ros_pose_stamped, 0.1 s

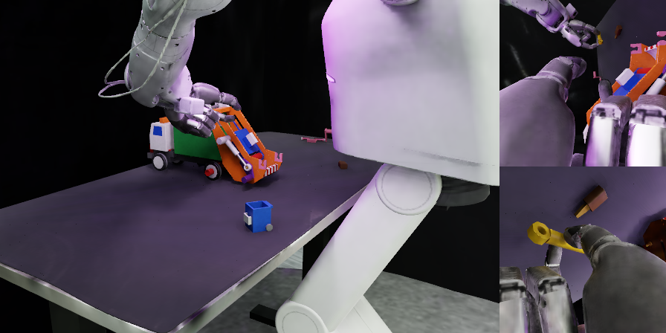R 251 -322 59, 8 43 -90, -77 60 23, 10, tips -35 -86 194, -33 -102 194, -18 -75 99, 1 -78 91, 19 -87 80. L 372 93 184, -64 -72 -26, 64 -32 -70, 26, tips -43 78 196, -41 112 196, -17 75 101, 3 76 93, 21 82 84. Camera -227 922 338, 54 -80 -26, -83 -56 0
right_pose: {position: {x: 0.2509, y: -0.3215, z: 0.0591}, orientation: {x: -0.405, y: 0.886, z: 0.186, w: 0.129}}
right_gripper: {position: 0.0096}
right_thumb: {thumb_x: -0.0353, thumb_y: -0.0861, thumb_z: 0.1943}
right_index: {index_x: -0.0327, index_y: -0.1022, index_z: 0.1935}
right_middle: {middle_x: -0.0175, middle_y: -0.0748, middle_z: 0.0992}
right_ring: {ring_x: 0.0011, ring_y: -0.0785, ring_z: 0.0906}
right_little: {little_x: 0.0193, little_y: -0.0868, little_z: 0.0801}
left_pose: {position: {x: 0.3725, y: 0.0926, z: 0.1842}, orientation: {x: 0.537, y: 0.585, z: -0.608, w: 0.011}}
left_gripper: {position: 0.0256}
left_thumb: {thumb_x: -0.0431, thumb_y: 0.0785, thumb_z: 0.1963}
left_index: {index_x: -0.0411, index_y: 0.1115, index_z: 0.1963}
left_middle: {middle_x: -0.0166, middle_y: 0.0747, middle_z: 0.1007}
left_ring: {ring_x: 0.0028, ring_y: 0.0755, ring_z: 0.0927}
left_little: {little_x: 0.0206, little_y: 0.0825, little_z: 0.0841}

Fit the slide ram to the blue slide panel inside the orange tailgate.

right_pose: {position: {x: 0.2524, y: -0.3077, z: 0.0633}, orientation: {x: -0.403, y: 0.879, z: 0.216, w: 0.132}}
right_gripper: {position: 0.0000}
right_thumb: {thumb_x: -0.0354, thumb_y: -0.0858, thumb_z: 0.1944}
right_index: {index_x: -0.0325, index_y: -0.1017, index_z: 0.1933}
left_pose: {position: {x: 0.3647, y: 0.0842, z: 0.1851}, orientation: {x: 0.546, y: 0.564, z: -0.620, w: 0.002}}
left_gripper: {position: 0.0278}
left_thumb: {thumb_x: -0.0428, thumb_y: 0.0791, thumb_z: 0.1960}
